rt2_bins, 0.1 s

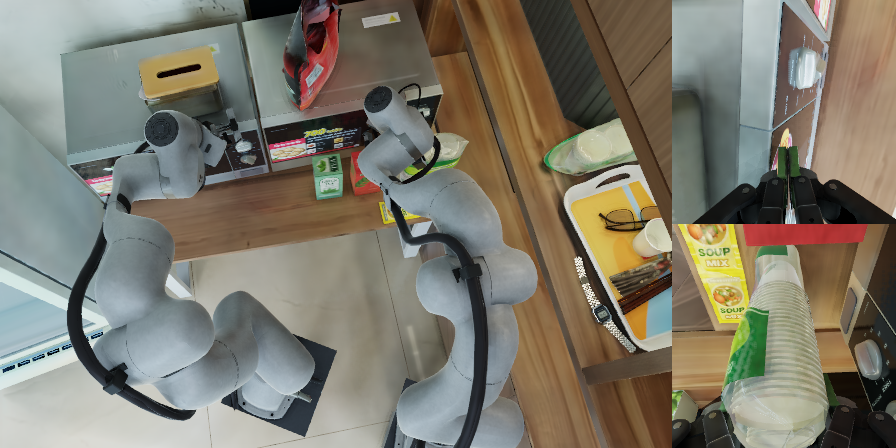R 637 47 190, 22 -35 -91, 85 53 0, 64. L 413 554 286, 38 9 -92, -70 -63 -35, 0. Camera -111 11 1589, 32 12 -94, 35 -94 0

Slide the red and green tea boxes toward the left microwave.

0 122 118 130 128 128 128 185 130 117 129 131 130 127 160
